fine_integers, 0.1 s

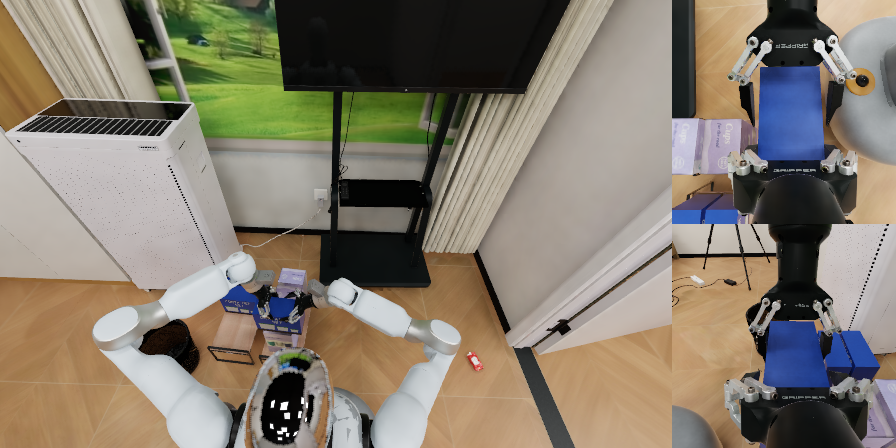R 438 157 525, 4 79 -61, 100 -4 0, 96. L 440 186 509, -2 -29 -96, -100 5 0, 83. Camera -103 -58 1593, 70 2 -72, 6 -100 3
43830,15744,52545,-17183,-16473,-8467,9639,44047,18573,50911,20036,-21092,2944,8302

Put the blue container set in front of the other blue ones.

43920,15516,52040,-17247,-16534,-8413,10180,44102,18422,51116,20008,-21067,3039,4198
